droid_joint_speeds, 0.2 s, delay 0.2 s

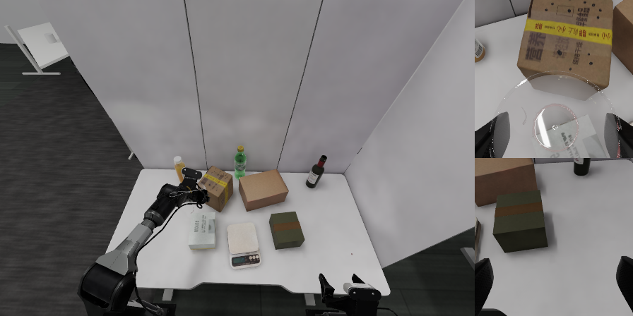R joints 2 1 -28 1 65 2, 108 -295 236, 85 8 -51, 5 -100 -8, 98. L joints -17 86 -74 4 44 -2, 395 194 233, 53 -15 -84, -28 -96 0, 73. Camera -42 19 956, 66 2 -75, 4 -100 1

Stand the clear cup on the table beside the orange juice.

[0.00, 0.00, 0.00, 0.00, 0.00, 0.00, 0.00, 0.32, 0.23, -0.21, -0.03, -0.03, 0.03, 0.31]
